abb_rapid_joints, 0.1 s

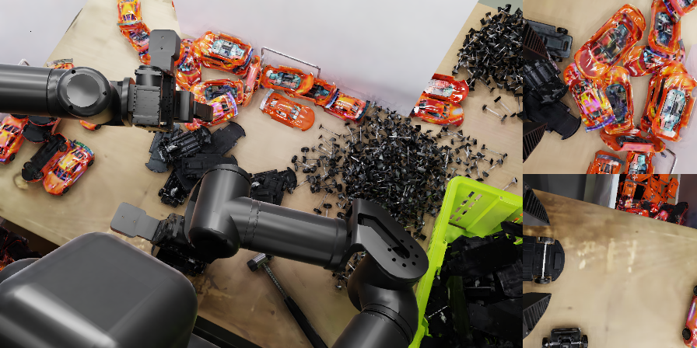R joints -71 -15 86 -121 -86 73 -19, 206 127 49, -5 43 -90, 99 13 1, 70. L joints -96 59 -104 -123 152 0 73, 463 185 132, 37 2 -93, 33 -94 11, 66. Camera 107 -149 1014, 32 15 -94, 43 -90 0
T_ROB_R: MoveAbsJ [-70.6,-14.7,86.3,-121.2,-86.3,73.2,-19.2], vmax, fine, tool0;
T_ROB_R: g_MoveTo 69.8;
T_ROB_L: MoveAbsJ [-96.0,58.5,-103.7,-123.0,152.3,-0.2,72.6], vmax, fine, tool0;
T_ROB_L: g_MoveTo 66.4;

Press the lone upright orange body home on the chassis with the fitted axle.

T_ROB_R: MoveAbsJ [-83.5,-16.7,94.8,-127.1,-65.2,67.9,7.9], vmax, fine, tool0;
T_ROB_R: g_MoveTo 70.1;
T_ROB_L: g_MoveTo 65.7;
